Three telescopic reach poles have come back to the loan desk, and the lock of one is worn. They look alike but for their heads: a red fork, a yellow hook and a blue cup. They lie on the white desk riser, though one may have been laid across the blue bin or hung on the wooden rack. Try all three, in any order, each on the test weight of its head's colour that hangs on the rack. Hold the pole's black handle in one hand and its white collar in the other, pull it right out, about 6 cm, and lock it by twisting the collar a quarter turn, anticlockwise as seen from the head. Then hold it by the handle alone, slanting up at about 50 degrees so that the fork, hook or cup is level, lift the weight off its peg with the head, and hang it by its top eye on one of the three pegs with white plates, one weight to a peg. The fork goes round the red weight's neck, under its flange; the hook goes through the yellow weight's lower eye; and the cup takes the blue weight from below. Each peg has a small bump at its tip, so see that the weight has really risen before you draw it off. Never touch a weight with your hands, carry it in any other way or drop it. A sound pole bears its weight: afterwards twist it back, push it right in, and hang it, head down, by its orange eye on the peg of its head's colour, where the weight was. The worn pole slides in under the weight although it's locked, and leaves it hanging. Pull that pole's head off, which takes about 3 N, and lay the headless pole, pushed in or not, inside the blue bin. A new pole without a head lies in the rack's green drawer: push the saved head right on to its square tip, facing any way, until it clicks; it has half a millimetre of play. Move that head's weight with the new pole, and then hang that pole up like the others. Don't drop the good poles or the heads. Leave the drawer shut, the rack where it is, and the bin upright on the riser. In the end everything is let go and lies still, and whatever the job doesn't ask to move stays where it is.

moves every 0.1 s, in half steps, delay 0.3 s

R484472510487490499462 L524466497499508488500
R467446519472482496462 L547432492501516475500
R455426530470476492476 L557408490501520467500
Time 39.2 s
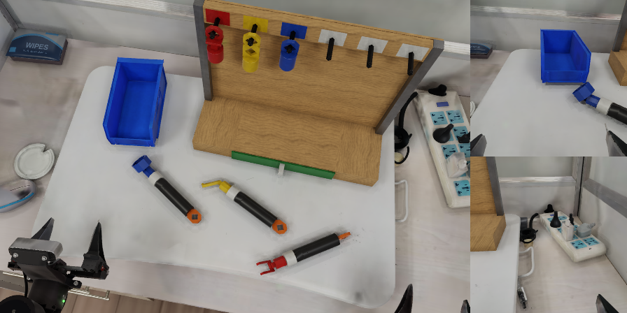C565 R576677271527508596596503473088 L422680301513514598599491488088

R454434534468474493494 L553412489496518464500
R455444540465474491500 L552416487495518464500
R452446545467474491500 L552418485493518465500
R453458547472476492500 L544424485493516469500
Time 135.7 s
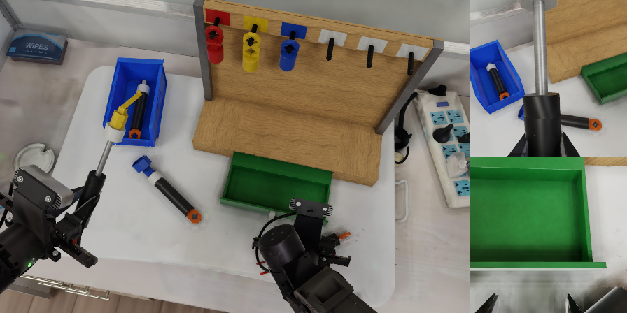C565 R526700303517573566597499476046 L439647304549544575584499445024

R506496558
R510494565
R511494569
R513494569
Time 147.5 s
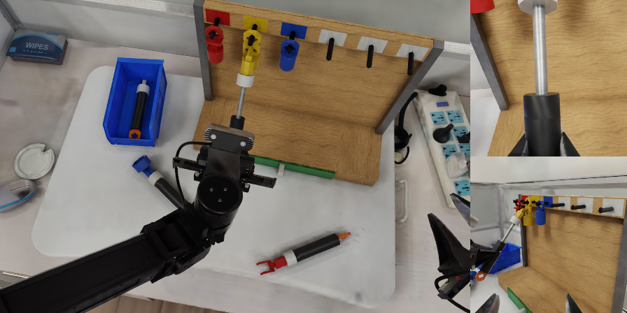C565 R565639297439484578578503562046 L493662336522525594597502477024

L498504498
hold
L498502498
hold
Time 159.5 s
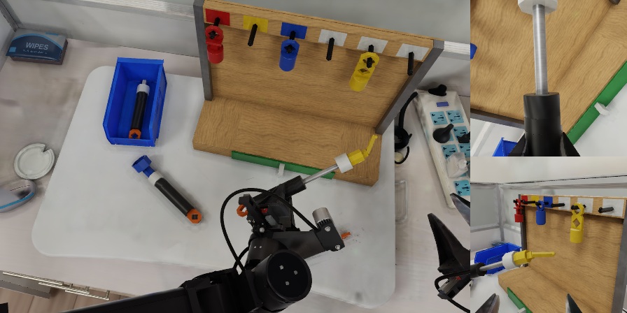C565 R565639297439484578578503562046 L512657309529530591545580460024

R493504506 L472496492511520541490
R488506513 L474496491511520541490
R472516531493494495500 L476496491510518539490
R459526546484488491500 L478496492510518537490
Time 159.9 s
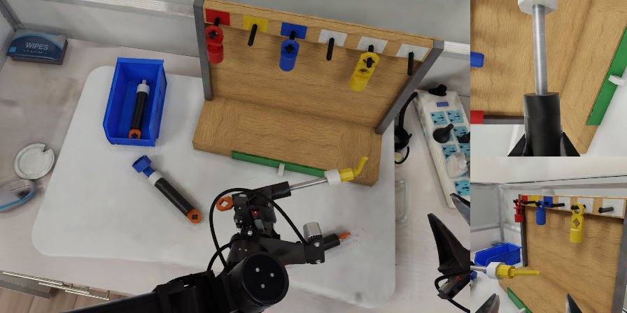C565 R564639297439484578578503562046 L506655307531531590519591462024

R464528540484490491500 L485500495506514529490
R460534535483488489500 L487500495506514527490
R448534534485486487500 L484502493506514527490
R441538531483484485500 L482500494508514527490
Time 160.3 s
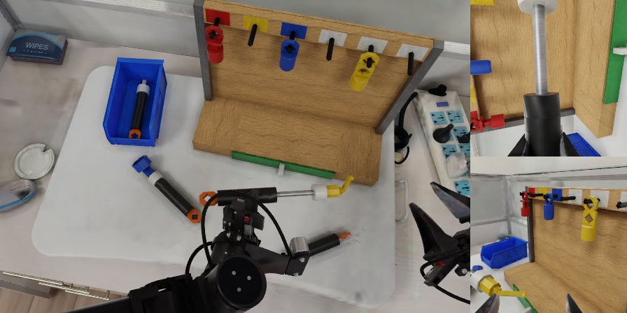C565 R558641302434490574574504567046 L500653306533532589495594468024

R437540521484482483500 L482500494508514527490
R433540514484480481500 L482500494508516529490
R438538507486480483500 L485500495508514527490
R438538497488478482500 L483500495508516529490
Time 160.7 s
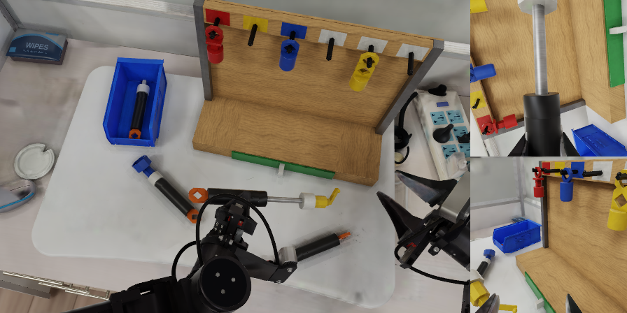C565 R548646308426503568568505574046 L496652304534533588477594473024

R434536487488476482500 L482500494509516531490
R440530486490478484500 L484500493508514527490
R442530477490476484500 L484500493508516527490
R439530472490474484500 L482500492509518531490
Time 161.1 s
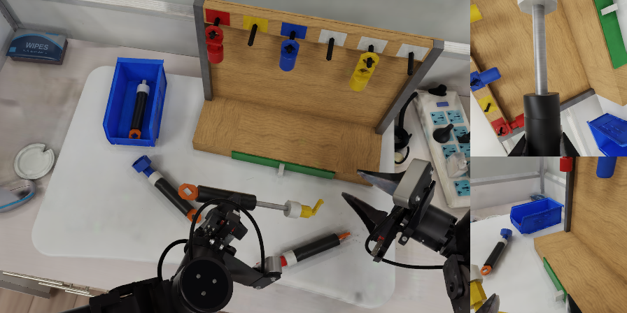C565 R537651310420515558559505580046 L492651303535534587462590480024

R447524472491476486500 L484500493508514527490
R450522466493476487500 L487502495508514527490
R453520463493474487500 L485502495508514527490
R453518463493474487500 L487500495507514525490
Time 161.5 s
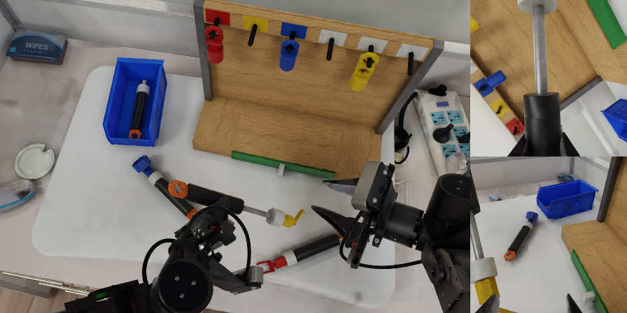C565 R524657306414528542545505589046 L488649302537535586444582491024

R472514475494484493500 L495504495504510518490
R479512476496486493500 L497506497503510516490
R481508476496484493500 L495506497503512516490
R478506474495482495500 L495504497503510516490
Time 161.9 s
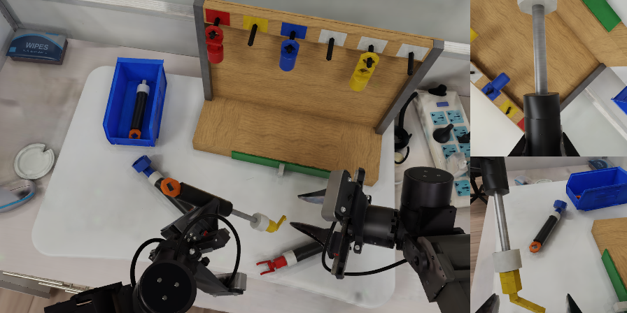C565 R516660300411537528532505595046 L484648301538535586433574499024

R481508477495486497500 L497504497503510514490
R484506481497488497500 L499506496502508512490
R486504483497488497500 L500504498502508510490
R489504486498490498500 L502506498500506508490
